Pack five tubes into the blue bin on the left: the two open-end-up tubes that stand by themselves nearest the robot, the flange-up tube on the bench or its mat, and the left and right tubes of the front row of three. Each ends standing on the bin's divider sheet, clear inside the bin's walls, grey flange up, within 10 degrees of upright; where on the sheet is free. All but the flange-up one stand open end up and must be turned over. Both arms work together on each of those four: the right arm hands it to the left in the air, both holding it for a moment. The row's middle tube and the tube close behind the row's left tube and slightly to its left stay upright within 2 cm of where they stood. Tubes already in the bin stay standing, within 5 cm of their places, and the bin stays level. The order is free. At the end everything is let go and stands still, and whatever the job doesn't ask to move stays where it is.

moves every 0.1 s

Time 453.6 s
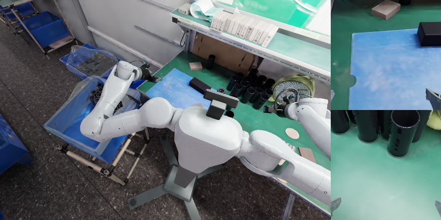C556 R646675366511582556599496486082e642620251 L484678433557560556571499429083e427651324

R491499499498496500494 L514499498499501501493
R482499499497491500494 L528498495498502503493
R469496500496485499500 L551496491497505504500
R461496498494482499500e506496510 L564495489497507505500
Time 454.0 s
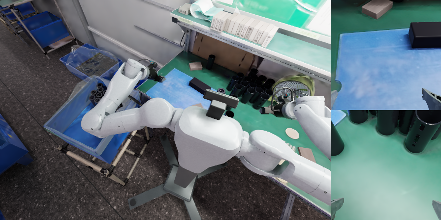C556 R637674365503585552600495501077e643619253 L497677431556564552569499428076e427650331

R453494499494478499500e504476515 L573494485497509506500
R450498496491476499500 L575493484496508507500e501468560
R450504493489476499500 L576493482496508508500e507454567
R449506493489476499500 L574496479497509509500
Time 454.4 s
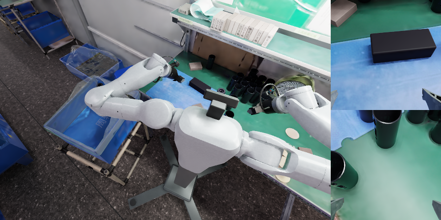C556 R620671364490589545595495530077e645610259 L523675426554571544564499423076e427640351

R452511495490479499500e505470535 L573496476497509508500
R456515497491481499500e499463538 L571496474497509508500
R466521498492485500500 L570497472497509508500
R475525500494489499500 L569496472497508508500
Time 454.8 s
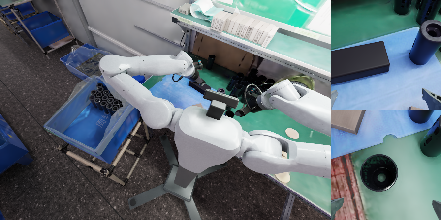C556 R601676364480593531583499556077e645597275 L555673415551580533555499416076e446616379

R486523501496495499500e488469529 L567503475497507507500
R493520501498498500500e486471523 L565509480498506506500
R500512499 L553519488498505505500
R501505497 L542524494499504503500
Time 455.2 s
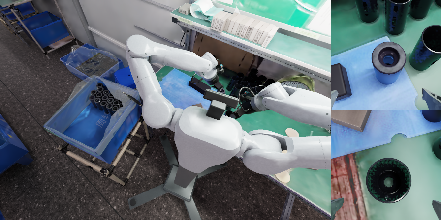C556 R598682365479594528581500559077e642588282 L579677409547584526549500413076e471603392

L526524500
Re491488504 L517521502
Re491488504 L508512503
R502501499 L502506500
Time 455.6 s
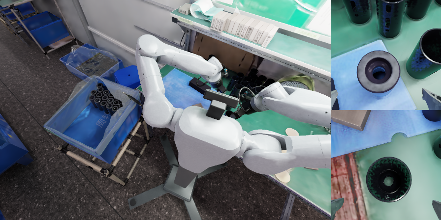C556 R598682365479594528581500559077e640586283 L585683409547584525548500412076e480605395

hold
hold
hold
hold
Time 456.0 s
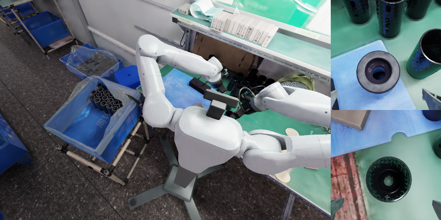C556 R598682365480594528581500559077e640586283 L585683409547584525548500412076e480605395

hold
hold
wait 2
L501506503500504501500
L503511506500508501500
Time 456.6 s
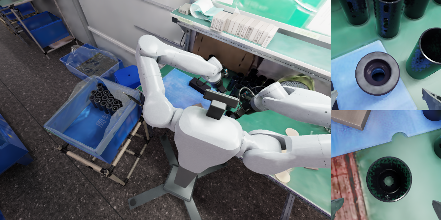C556 R598682365480594528581500559077e639586283 L586685410548584524544501410076e481606396

L508521509499506500500
L512527509
L513528506
L512524504
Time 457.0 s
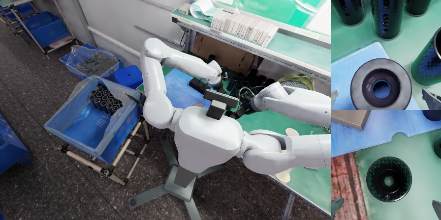C556 R598682365479594528581500559077e639586283 L590694413549584522540500409076e485611398

L509517503
L507513502e514497500
L504506502500501500460e510493499
L500501502501501501460
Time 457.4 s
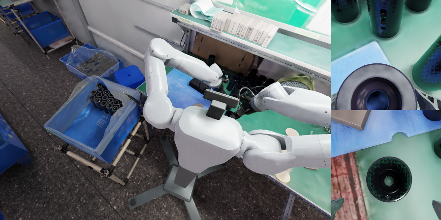C556 R598682365479594528581500559077e639586283 L593699414549585521540500408057e490611399

L500498502501500500472
L500498501500500500483
L500499500500500500483
L500499500500500500483
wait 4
L500489500
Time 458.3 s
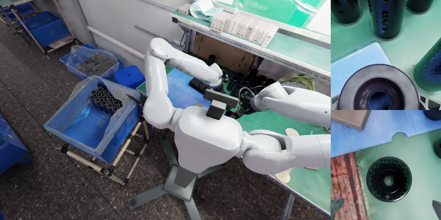C556 R598682365479594528581500559077e639586283 L592698414549585521540500408051e490610399

L500478500
L501458502
L499446503501499499490
L491442513502495498490
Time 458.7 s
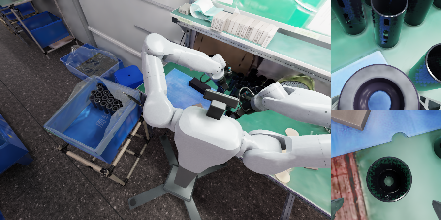C556 R598682365479594528581500559077e639586283 L591683415548585521541499409051e485604396

L481446520502493499490
L466458532502488499490
L457466541503484498490
L447482546503482498490
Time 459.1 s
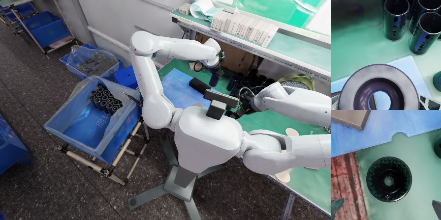C556 R598682365479594528581500559077e639586283 L576667428544584532557501418051e473599390

L445491547503481498490
L442499545502481498490
L441500542502481498490
L438501539503480499490e467511485
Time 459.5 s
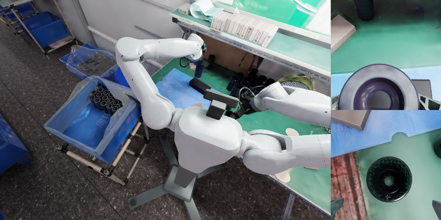C556 R598682365479594528581500559077e639586283 L556666444537582544575503434051e460603386

L437502536503481498490e468512483
L435503530503481498490
L431503528504480498490
L432504523504481498490
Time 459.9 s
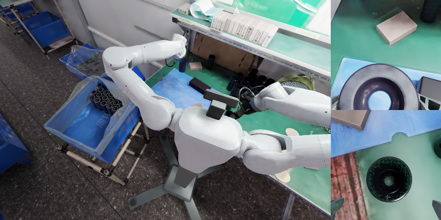C556 R598682365479594528581500559077e639586283 L526667458522578559591504460051e446610378

L430505520504482498490
L430506516504482498490
L429506512504481498490
L429507507505482499490
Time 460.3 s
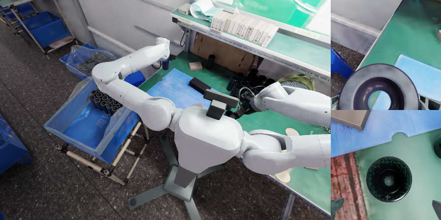C556 R598682365479594528581500559077e639586283 L500669464508574566598505482051e436622369

L429508505505482499490
L429509500504482498490
L429509497504482498490
L430508492504482498490
